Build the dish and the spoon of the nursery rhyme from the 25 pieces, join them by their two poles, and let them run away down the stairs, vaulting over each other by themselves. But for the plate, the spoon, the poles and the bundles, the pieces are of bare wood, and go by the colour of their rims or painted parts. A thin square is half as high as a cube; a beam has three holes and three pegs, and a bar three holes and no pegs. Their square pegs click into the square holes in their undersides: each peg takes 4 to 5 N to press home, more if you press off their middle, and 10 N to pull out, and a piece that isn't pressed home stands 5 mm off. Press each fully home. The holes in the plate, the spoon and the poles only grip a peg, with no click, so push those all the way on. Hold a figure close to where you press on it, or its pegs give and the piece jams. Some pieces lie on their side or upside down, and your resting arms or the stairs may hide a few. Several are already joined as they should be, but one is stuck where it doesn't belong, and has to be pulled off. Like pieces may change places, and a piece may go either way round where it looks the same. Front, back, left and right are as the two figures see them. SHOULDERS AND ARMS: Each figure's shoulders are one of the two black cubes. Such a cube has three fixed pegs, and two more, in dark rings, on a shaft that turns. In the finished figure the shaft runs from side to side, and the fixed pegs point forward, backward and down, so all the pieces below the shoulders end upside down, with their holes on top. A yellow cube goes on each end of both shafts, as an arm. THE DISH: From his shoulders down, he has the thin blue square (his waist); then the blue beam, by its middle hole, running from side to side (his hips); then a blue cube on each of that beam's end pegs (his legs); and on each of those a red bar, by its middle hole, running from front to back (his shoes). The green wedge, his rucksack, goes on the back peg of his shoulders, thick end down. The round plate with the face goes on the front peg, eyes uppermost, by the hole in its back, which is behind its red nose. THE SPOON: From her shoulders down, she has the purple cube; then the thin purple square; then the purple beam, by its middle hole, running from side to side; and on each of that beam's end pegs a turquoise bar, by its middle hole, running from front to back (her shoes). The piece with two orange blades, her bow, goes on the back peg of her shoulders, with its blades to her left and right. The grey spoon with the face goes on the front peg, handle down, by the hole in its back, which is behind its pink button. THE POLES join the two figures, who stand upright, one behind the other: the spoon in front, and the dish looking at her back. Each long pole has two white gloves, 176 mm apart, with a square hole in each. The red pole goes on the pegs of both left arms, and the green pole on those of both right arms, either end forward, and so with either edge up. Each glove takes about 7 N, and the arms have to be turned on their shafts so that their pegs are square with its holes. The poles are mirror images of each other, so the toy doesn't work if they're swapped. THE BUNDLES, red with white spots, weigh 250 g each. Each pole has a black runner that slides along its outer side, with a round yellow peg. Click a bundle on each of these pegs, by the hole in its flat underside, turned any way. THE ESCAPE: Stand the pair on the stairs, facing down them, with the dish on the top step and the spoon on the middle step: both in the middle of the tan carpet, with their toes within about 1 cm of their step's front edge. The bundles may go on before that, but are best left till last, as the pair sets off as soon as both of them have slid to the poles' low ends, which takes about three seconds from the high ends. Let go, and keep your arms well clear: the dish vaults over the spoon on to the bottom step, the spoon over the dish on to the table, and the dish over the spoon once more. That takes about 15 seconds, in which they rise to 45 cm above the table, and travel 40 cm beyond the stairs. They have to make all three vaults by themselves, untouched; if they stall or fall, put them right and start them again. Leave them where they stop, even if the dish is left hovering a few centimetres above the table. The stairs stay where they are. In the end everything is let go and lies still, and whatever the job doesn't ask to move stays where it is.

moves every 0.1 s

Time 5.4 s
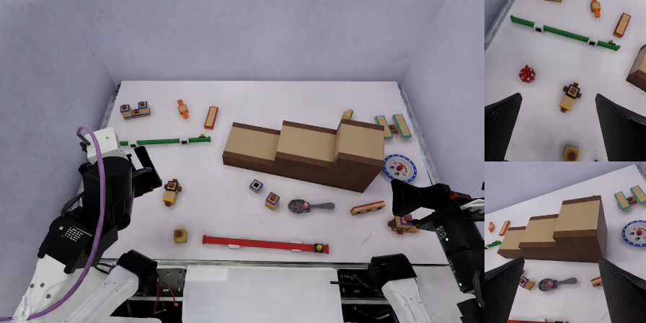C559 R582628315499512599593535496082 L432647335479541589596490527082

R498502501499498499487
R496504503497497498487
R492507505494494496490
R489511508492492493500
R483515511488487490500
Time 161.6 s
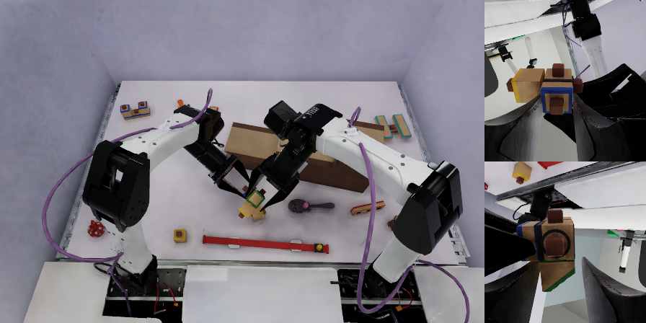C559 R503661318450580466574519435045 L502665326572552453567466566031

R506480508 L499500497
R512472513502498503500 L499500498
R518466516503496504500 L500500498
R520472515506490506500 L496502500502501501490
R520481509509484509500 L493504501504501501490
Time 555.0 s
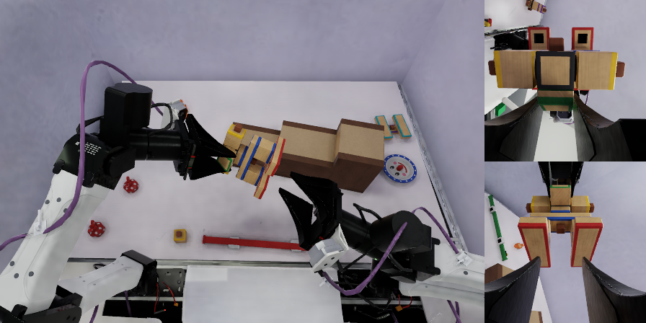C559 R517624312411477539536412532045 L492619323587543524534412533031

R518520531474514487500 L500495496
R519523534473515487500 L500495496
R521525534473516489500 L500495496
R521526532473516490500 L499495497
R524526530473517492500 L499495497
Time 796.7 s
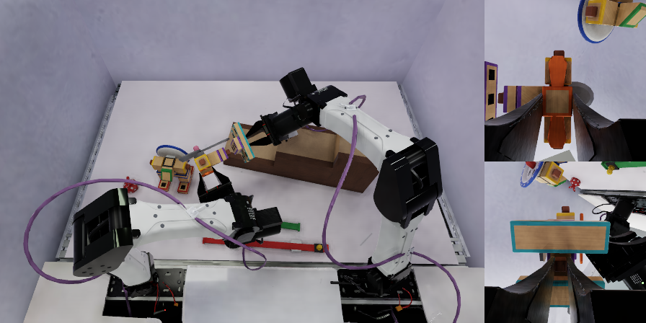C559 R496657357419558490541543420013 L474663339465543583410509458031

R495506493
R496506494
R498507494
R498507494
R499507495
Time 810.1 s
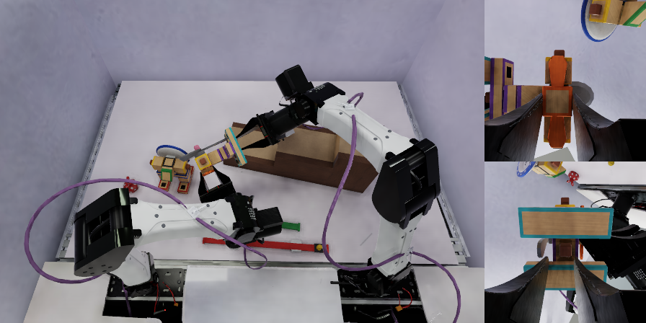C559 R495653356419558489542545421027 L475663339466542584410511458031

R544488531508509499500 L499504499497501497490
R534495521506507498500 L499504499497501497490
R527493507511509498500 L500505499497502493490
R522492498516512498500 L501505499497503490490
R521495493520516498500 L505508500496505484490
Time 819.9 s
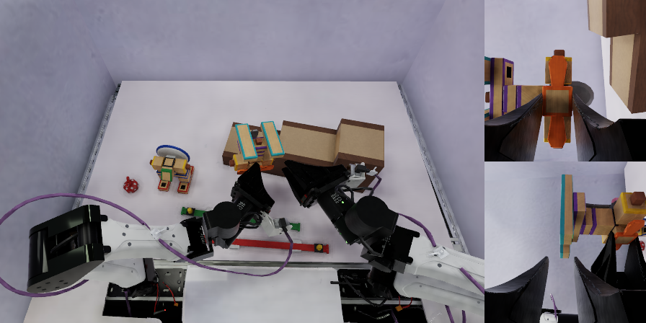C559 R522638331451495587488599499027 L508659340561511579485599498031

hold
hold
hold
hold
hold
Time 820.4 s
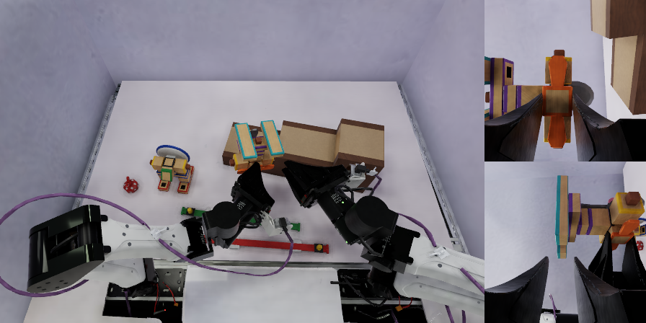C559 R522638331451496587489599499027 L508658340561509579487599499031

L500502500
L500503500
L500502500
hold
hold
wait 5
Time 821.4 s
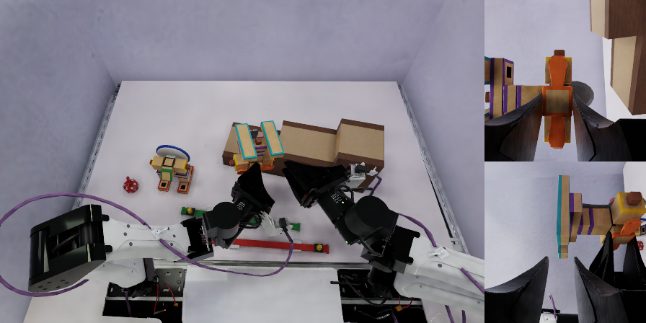C559 R522638331451496587489599499027 L508659340561509578487599499031

R497501504500498502537
R494502507500497503537
R490502512500497503527
R487501515500497503500
R489498510500497503500
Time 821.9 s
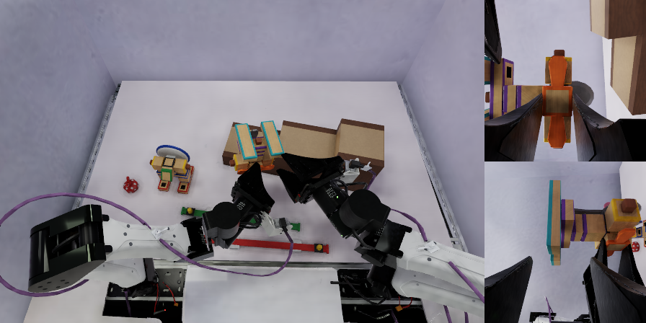C559 R519641335449498586491600497064 L508659340561509578487599499031

R491492509501498505500
R493487507502498506500
R494485509502499507500
R495487508501500506500
R495489507501500505500
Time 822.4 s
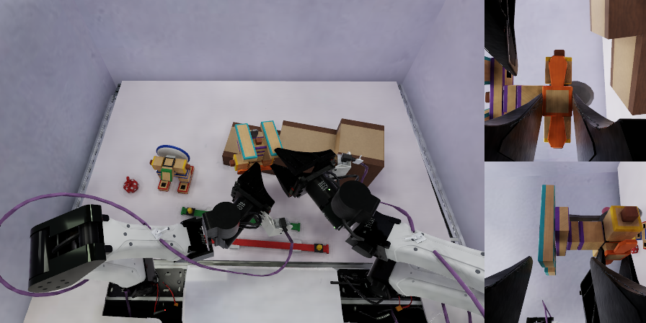C559 R516641339448498586491600497064 L508659340561509578487599499031

R496490507501500505500
R496491507501500505500
R497492508501500505500
R497492506501500505500
R498491504501500505500
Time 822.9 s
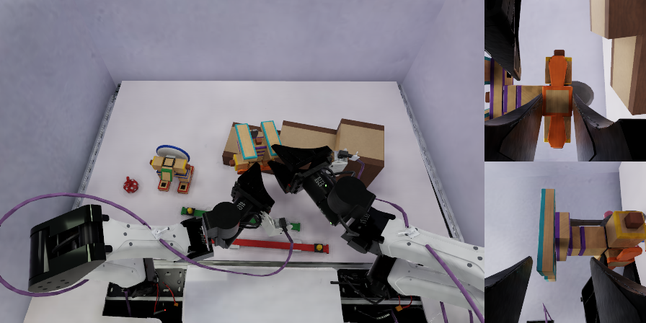C559 R515641341448498585491600497064 L508659340561509578487599499031

R499491503501500505500
R500491502501500504500
R501492502500500504500
R501493502500500504500
R501494501500500504500
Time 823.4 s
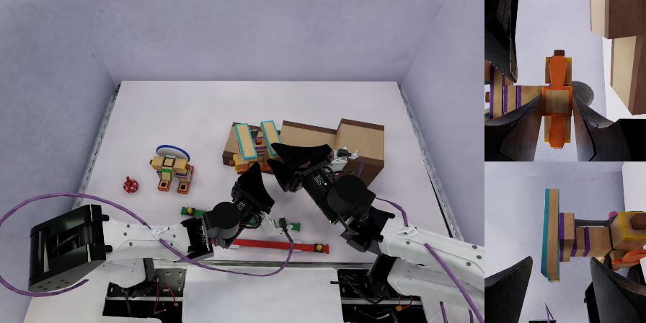C559 R514640341448497585490599497064 L508659340561509578487599499031

R501496501500500503500
R501495501500500503500
R501496501500500503500
R501496501500501503500
R501495502500501503500
R501496502500501503500
R501496502500501503500
R501495502500501503500
R501495502500501503500
R501495502500501503500
R501496502500501503500
R501496502500501503460
R501496501500501503460
R501496501500501503460
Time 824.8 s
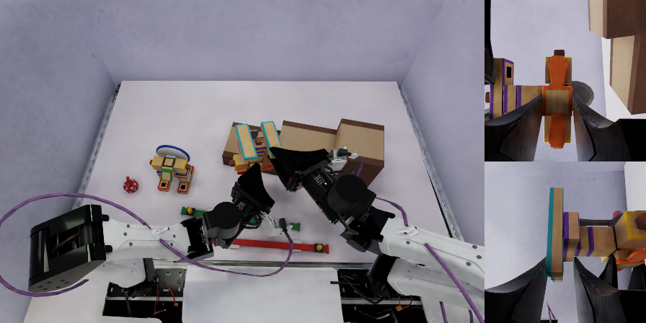C559 R514639341448496585489599498024 L508659340561510578486599498031

R501498501500501502473
R501499501500501502477
R501502501499500500485 L500498500
R501502501499500500485 L500498501
R501502501499500500485 L500498501
R501503501 L500498501
R501503501 L500498501
R501503501 L500498501
R501502501 L500498501
R501502501
R501502501
R501503501
R501503501
R501503501
R501503501
R501502501
R501502501
R501502501
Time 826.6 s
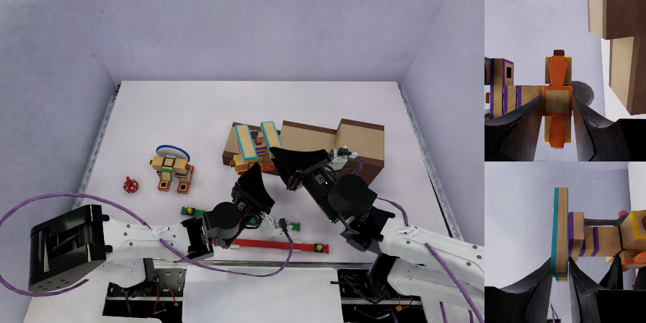C559 R514638341447495585487599498015 L508659340562510578486599498031

R501503501 L500499500500500500515
R501503501 L500499500500500500515
R501503501 L500499500500500500514
hold
L500502500
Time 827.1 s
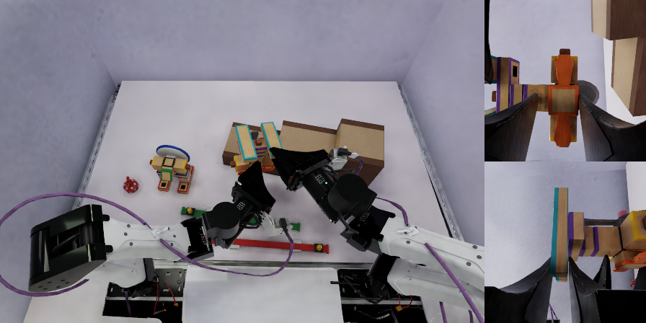C559 R514639341447496585487599497015 L508658340562508578487599499045

L500502500
L500502500
L499503500
L500502500
L499503497
L498504494
L496505487
L494507481
L490510471498500500500
L484513464497499499500
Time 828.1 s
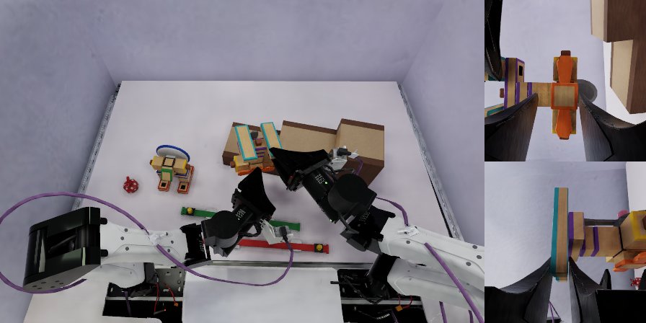C559 R514639341447496585488599497015 L508658333563507577488599500045

R501498499502501499490 L480514463494497493500
R502495497505500498490 L477517466490494489500
R505490496508501496490 L478515478486491485500
R507487494511500494490 L480513486484490483500
R511480492516501491490 L483512495483490481500
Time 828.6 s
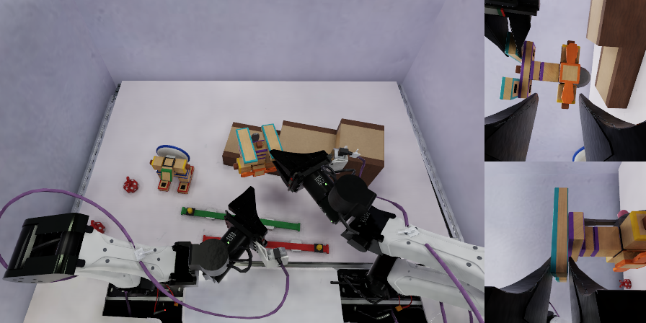C559 R515640341448496585495600501015 L504657322563503578507599490045

R514476491520501489490 L487512497483491482500
R514477491522501487490 L492512498484492482500
R514481491522501485490 L495509498484493482500
R512484490522501483490 L497505499484493480500
R512484489523501483490 L499503500484494479500
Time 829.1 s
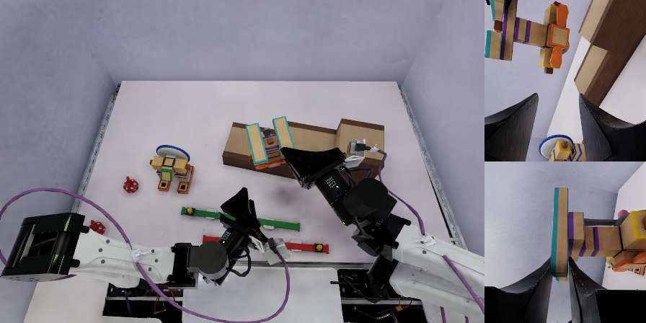C559 R521634339449486585512597523015 L502657321557501582534591475045

R512485490523501482490 L499503500484494479500
R512487491523502482490 L500504500484495480500
R512489492522503482490 L500504500485495480500
R511490491522503481490 L501504501485495480500
R511491492522504481490 L501505502485494480500
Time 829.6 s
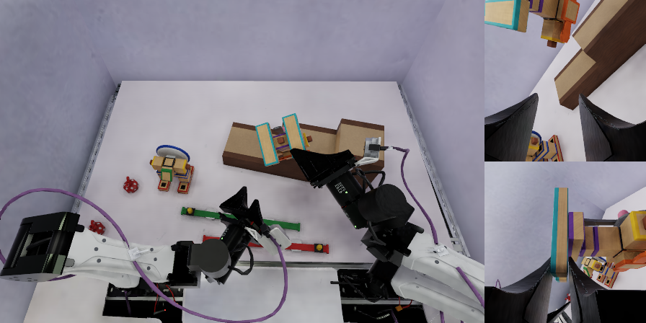C559 R527631337449478583534584542015 L503655321553500585559572463045

R511491493521504481490 L501505502485494480500
R511493494521505480490 L502505502485495480500
R511495495520506480490 L501506503485494481500
R511497496520506479490 L501507504485494481500
R511498496519507479490 L500506505486494480500
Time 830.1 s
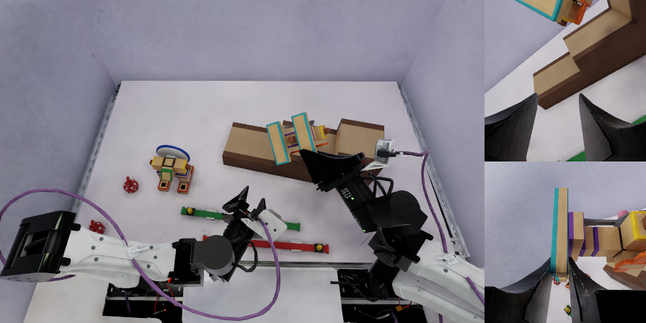C559 R532630336450473582555563554015 L506652322549499587578545457045

R511499498519507479490 L500507505486494480500
R511500498518508478490 L500508505486494480500
R511502499518508478490 L501507505486494480500
R511501500518508478490 L501507506487494480500
R510503501517509477490 L501509506487493481500
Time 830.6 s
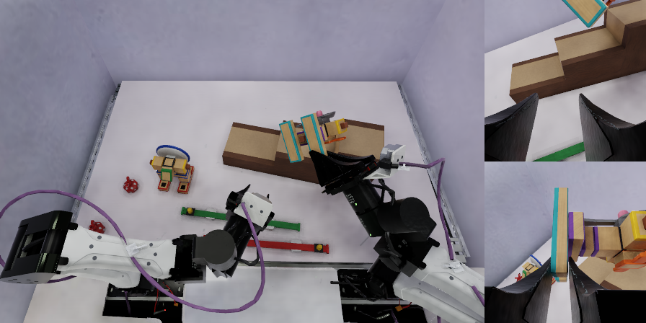C559 R537630336452469582574538556015 L507651323544499590589513457045

R509504502516509477490 L501510506487493481500
R506501500512506483490 L501511505490495488500
R506500500511506484490 L500512505490495490500
R506501500510506485490 L500514505491496491500
R506501500510506485490 L500513505491496492500
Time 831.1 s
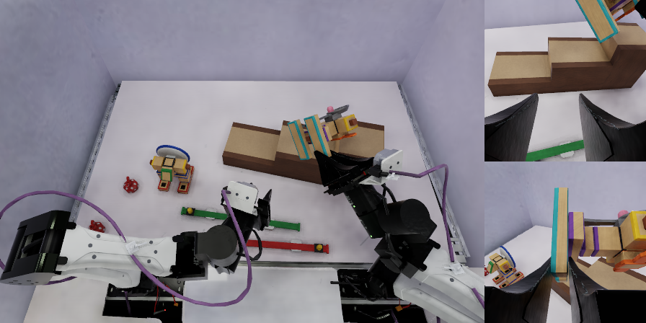C559 R540632337453470583584515552015 L508649324539499592591487461045

R507502501510506484490 L499513505491495491500
R507503502511507483490 L500512505491495490500
R506503502510506484490 L499512505491496491500
R503501500508504489490 L498514504493496496500
R502497499506502494490 L498515503495497501500
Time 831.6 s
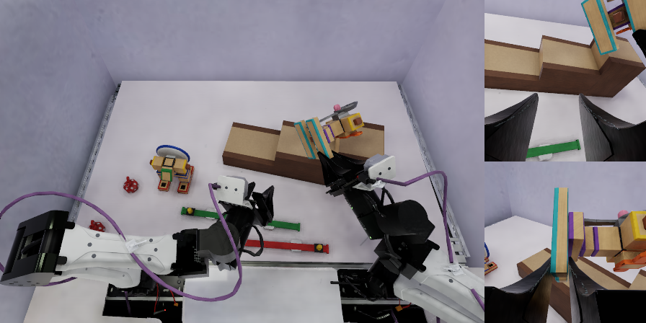C559 R542635338454472584588496547015 L509649325537500593588468465045

R500495498504501497490 L498514502497498504500
R500494498503500499490 L498514502497498506500
R500494498 L497514502498499507500
R500494497 L497514502498499507500
R499494497 L497515502498499508500
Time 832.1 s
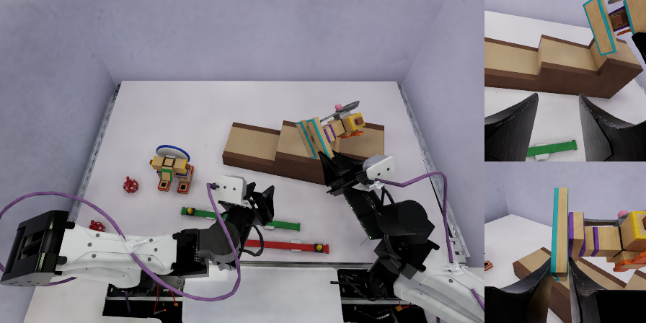C559 R542635339454472584589494546015 L509649325536500593588466466045

R499494497 L497515502498498508500
R499494497 L497515502498498508500
R499494498 L497515502498498508500
R498494497 L497514502498499508500
R499494497 L497514502498499508500
R499494497 L497514502498499508500
R500497499506501493490 L497513503495497501500
R502499500509503487490 L497511505493496494500
R502502501511505481490 L497508505491495487500
R502504502512506478490 L496505505490495483500
R500504503512507476490 L495503504490495481500
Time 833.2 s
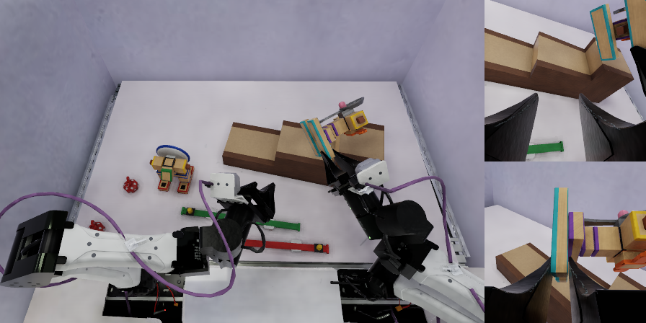C559 R544636340455473585589477540015 L509649327534502594582451472045

R499505504512507475490 L493500504490495480500
R496505503512506474490 L491497503491495479500
R494504502513505474490 L489494502491496478500
R492502501514504475490 L487493501491497478500
R489501501514502475490 L485492500491497478500
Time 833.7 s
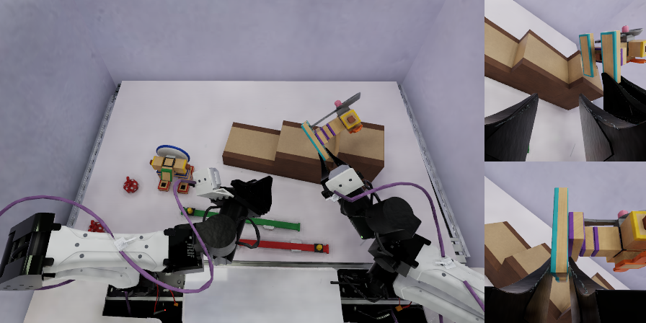C559 R542641342453481586578446531015 L507644327531502595563425481045

R485498501514501476490 L482493498491498479500
R482495500515500477490 L481494496491499480500
R477492498516498478490 L479495494492500480500
R474488497517497479490 L477497493492501481500
R471484496518496481490 L476501492492502483500
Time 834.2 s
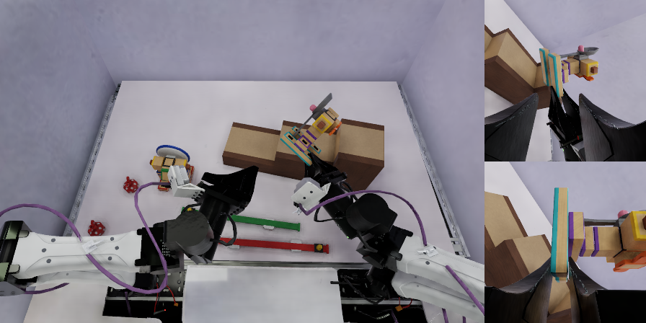C559 R534649342445493583553420528015 L499632326530498595531406488045

R468480495519495482490 L475507491491503485500
R464477493520494484490 L475513491491505486500
R461474492520493486490 L477516491491507487500
R458471490521492488490 L485521496492507491500
R456473489521491489490 L492523502493507495500
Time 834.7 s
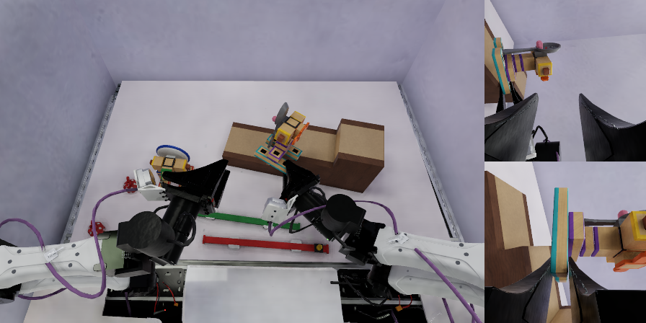C559 R520656341436503576521405522015 L486624325532494595498400495045

R458475487520491491490 L502527506494506502500
R462476487518492493490 L511532506495506508500
R467474488516493497490 L514532503496507510500
R474470491514495501490 L514531501496506510500
R478469492512496503490 L513531500496505511500
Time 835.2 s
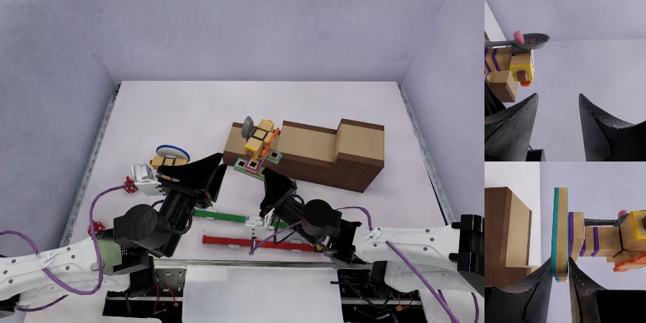C559 R508660337429508570501401512015 L486624327533494594493400496045

R481470493511496504490 L511530499496504510500
R482471493509496505490 L510529499496504510500
R483473494508497505490 L508528499496503510500
R483474493508497506490 L508529500496503510500
R485472494507497507490 L508529500496503511500
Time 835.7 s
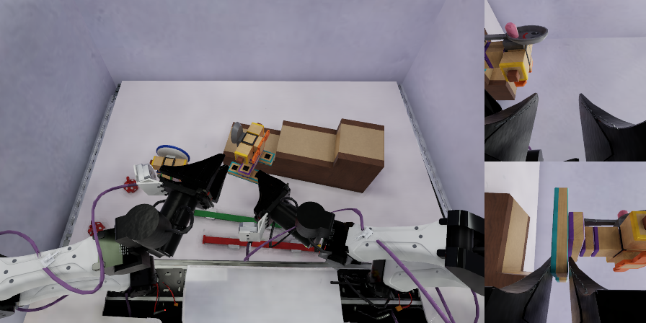C559 R504661335427509567495400507015 L486624327535494594492400497045

R486472494507497507490 L508529500497503511500
R487471495506498507490 L508529499497503511500
R485472494506497507490 L507528499497502511500
R486472495506497507490 L507528499497502511500
R489473496505498508490 L507528500497502511500
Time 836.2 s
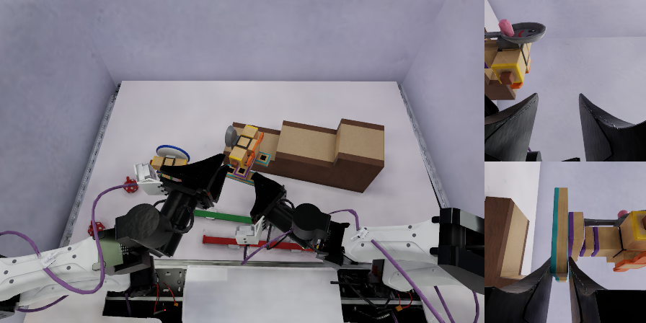C559 R502661335426509566492400505015 L487624327535494593493400497045

R491472497505499509490 L507528500497502511500
R491471497504499509490 L507528499497502511500
R492471497504499509490 L507528499497502510500
R492471497504499509490 L507528500497502511500
R492472497504499509490 L507528500497502511500
R492472497504499509490 L507527499497502510500
R492472497504499509490 L507528499497502510500
R492472497504499509490 L507528500497502510500
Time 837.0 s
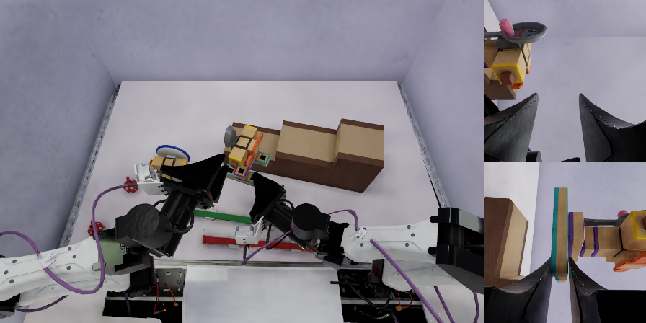C559 R502661334426509566492400504015 L487625327535494594493400497045

R492472497504499509490 L507527500497502510500
R493474498503499508490 L507527499497502510500
R496481499503499506490 L507527499497502510500
R500491500501500503490 L507526499497502510500
R501498500 L507527499497502510500
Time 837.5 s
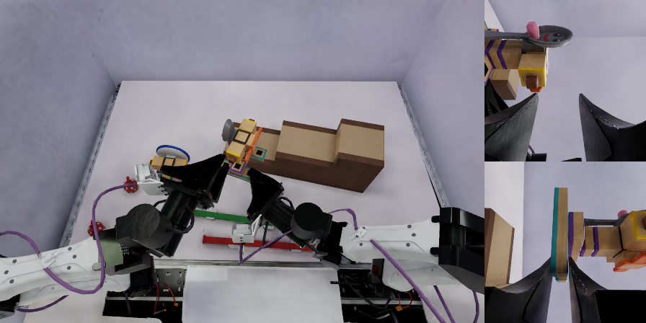C559 R500654334424501565499400500015 L487625327535494594493400497045

L507527500497502510500
L507527500497502510500
L507527499497502510500
L507526499497502510500
L507527499497502510500
L507527500497502510500
L507527499497502510500
L507527499497502510500
L507527499497502510500
L507527500497502510500
L507526500497502510500
L506524499497502510500
L506521499497502509500
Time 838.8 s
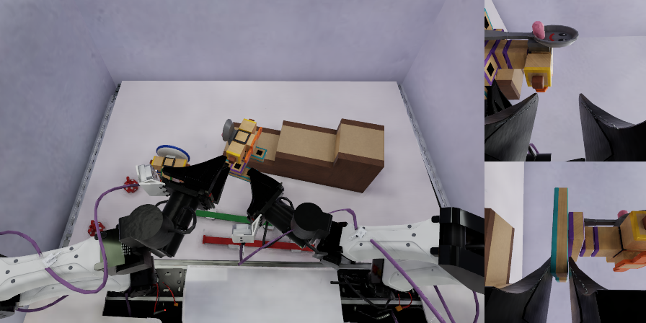C559 R500654334424500565500400500015 L487626327535496594495400497045

L505520499497502508500
L505519499497502507500
L505518499498502507500
R500502500 L505518499498502507500
R500502500 L505517499498502507500
R500502500 L505518499498502507500
R500502500 L505517499498502507500
R500502500 L505517499498502507500
R500502500 L505517499498502507500
R500502500 L505517499498502507500
R500502500 L505517499498502507500
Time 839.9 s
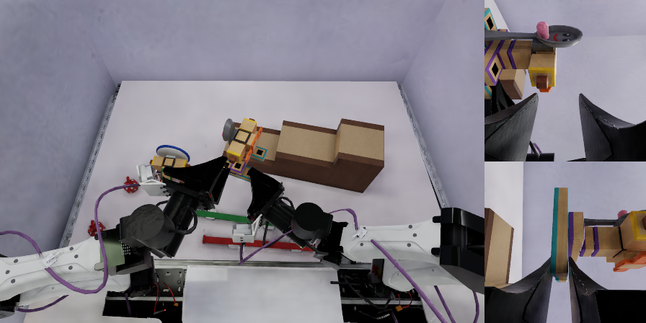C559 R500654334424500565500400500015 L487627327536497593497400498045

L505517499498502506500
L504514499498501505500
L502509500499501503500
L500503500
hold
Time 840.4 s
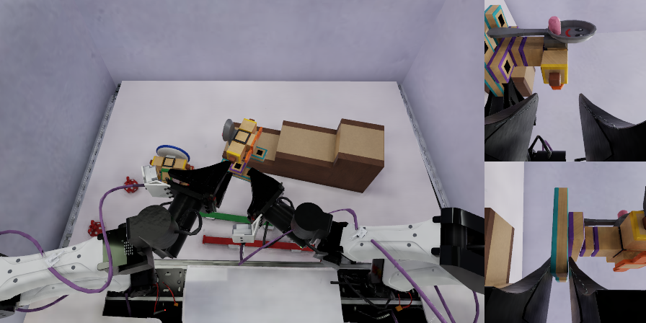C559 R500654334424501565499400500015 L489631327537500593502400499045

hold
hold
hold
hold
hold
hold
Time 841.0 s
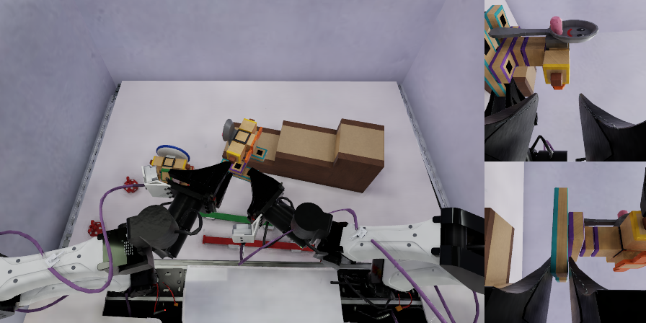C559 R500654334424501565499400500015 L488632327537500593502400499045

hold
hold
hold
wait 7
L504502503499500499536
L508503506498500498536
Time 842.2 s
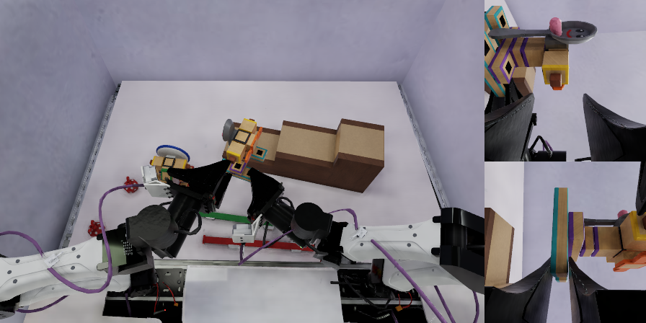C559 R500654334424501565499400500015 L488632327537500593502400499067

L509503507498500498526
L509502506
L509497509500501497500
L508492513501501496500
L508491512501501496500
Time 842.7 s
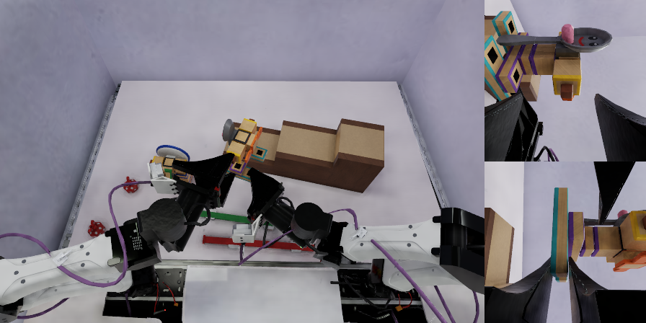C559 R500654334424501565499400500015 L490635331535504594504400502081

L510491511501502496500
L510487509502503495500
L509484510503502494500
L508483508503502494500
L508482506503502494500
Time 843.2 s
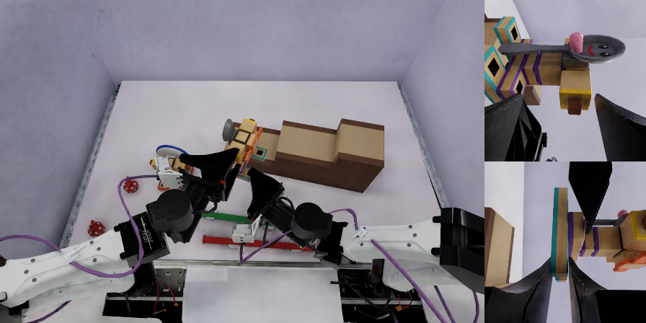C559 R500654334425501566499400500015 L492637335536505593505400503081

L507482506503502495500
L506482507503502495500
L506482507503502495500
L506481507503501495500
L506481504503501496500
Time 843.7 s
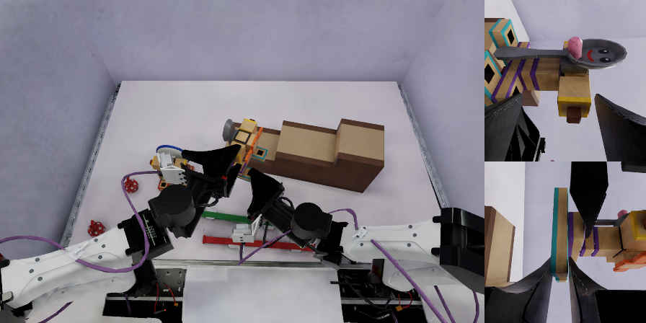C559 R500654334425501566499400500015 L493637338536504593504400503080

L505481502503501496500
L504481501503501496500
L504483501503501496500
L504484501502501497500
L504484501502501497500
L504484501502501497500
L504485501502501497500
L504485501502501497500
L503485501502501497500
L503485501502501497500
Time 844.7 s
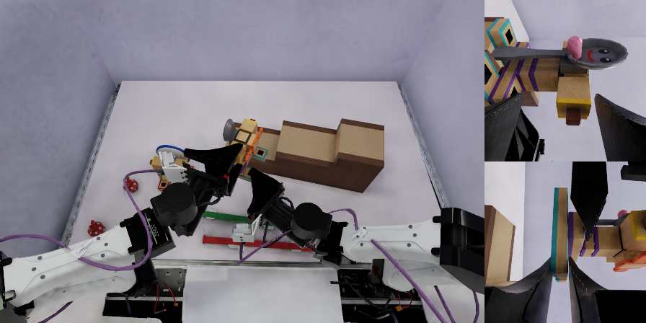C559 R500654334425501566498400500015 L494637338537505593504400503080

L503485501502501497500
L503485501502500497500
L503485501502500497500
L503485501502500497500
L503485501502500497500
L503485501502500497500
L503485501502500497500
L503486500502500497500
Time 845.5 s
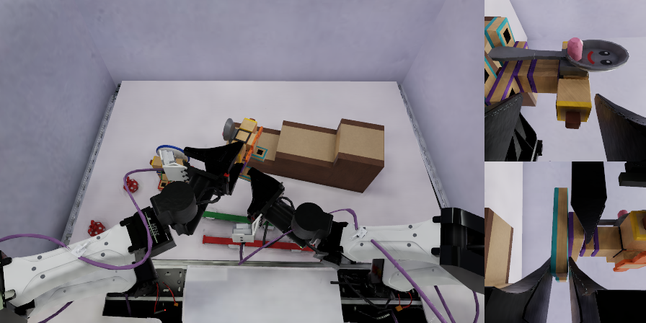C559 R500653334424500566500400500015 L495636339537504593503400503080

R501502500 L502490500
R502504501 L500492499
R502505501 L499493500
R502505501 L499493500
R502505501 L499493500
R502505501 L500493499
R502505501 L500493499
R502505501 L500493499
R502505501 L499493500
R501504501 L499493500
R501504501 L499493500
R501504501 L500493499
R501504501 L499495495
R501504501 L498497492501500499500
R501504501 L495497490
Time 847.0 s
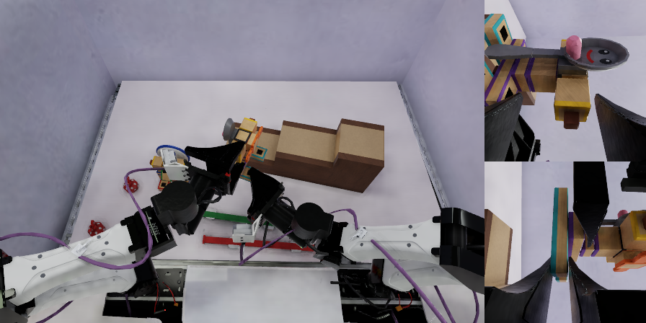C559 R500653334424499565501400500015 L495635338538503592502400503080

R501504501 L493498488
R501504501 L488493481502498501500
R500504500 L485490475503497503500
R500503500 L487494481502497504500
R500503501 L489499493501496504500
